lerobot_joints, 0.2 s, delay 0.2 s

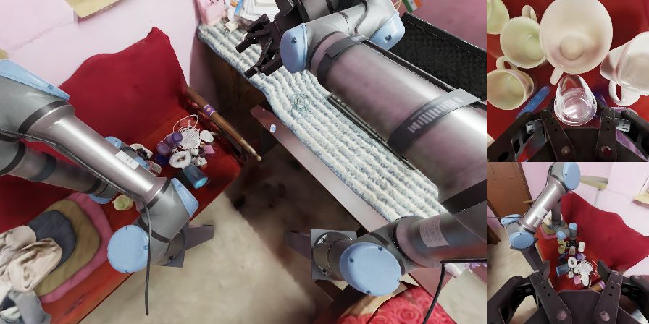R joints -64 -102 -96 -61 149 -77, 484 39 668, -28 81 -52, 95 32 -1, 81. L joints -35 -145 -132 6 90 -50, 339 559 79, 0 0 -100, 97 26 0, 68. Camera 89 -6 1074, 29 5 -95, 7 -100 -3
{"right_j1.pos": -63.8, "right_j2.pos": -102.0, "right_j3.pos": -95.5, "right_j4.pos": -61.3, "right_j5.pos": 148.5, "right_j6.pos": -76.6, "right_grip.pos": 93, "left_j1.pos": -34.5, "left_j2.pos": -144.6, "left_j3.pos": -131.8, "left_j4.pos": 6.2, "left_j5.pos": 90.2, "left_j6.pos": -50.4, "left_grip.pos": 77}

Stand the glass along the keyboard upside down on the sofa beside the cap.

{"right_j1.pos": -63.8, "right_j2.pos": -102.0, "right_j3.pos": -95.5, "right_j4.pos": -61.3, "right_j5.pos": 148.5, "right_j6.pos": -76.6, "right_grip.pos": 94, "left_j1.pos": -34.5, "left_j2.pos": -145.3, "left_j3.pos": -131.6, "left_j4.pos": 6.6, "left_j5.pos": 90.2, "left_j6.pos": -50.4, "left_grip.pos": 31}
